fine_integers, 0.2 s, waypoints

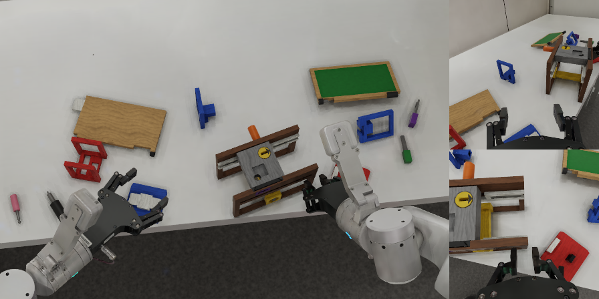R 528 -107 60, 63 19 -75, 26 -97 -2, 21. L 540 178 92, 64 -73 -24, -76 -66 -2, 65. Camera 193 89 1060, 38 -5 -92, -12 -99 0
52794,-10715,5972,-28197,-3658,-10534,2124,53958,17844,9168,19484,-9100,15353,6492

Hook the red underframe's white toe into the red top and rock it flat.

52788,-10724,5969,-28199,-3651,-10538,2164,54248,19786,8287,20296,-8366,15536,6551
